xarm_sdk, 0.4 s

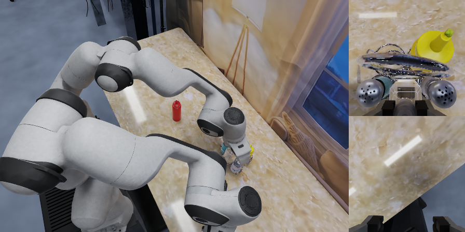R 285 -450 235, -20 17 -96, -64 -76 0, 52. L 560 -233 128, 20 -2 -98, -10 -99 0, 20. Camera 117 -565 1082, 25 52 -82, 90 -44 -1
right.set_servo_cartesian([284.7, -450.2, 234.5, -179.9, 15.3, -40.1])
right.set_gripper_position(562)
left.set_servo_cartesian([560.3, -232.9, 127.9, -179.9, -11.7, -5.8])
left.set_gripper_position(222)

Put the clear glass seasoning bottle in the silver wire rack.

right.set_gripper_position(566)
left.set_servo_cartesian([560.6, -233.4, 123.8, -179.9, -11.7, -5.8])
left.set_gripper_position(480)
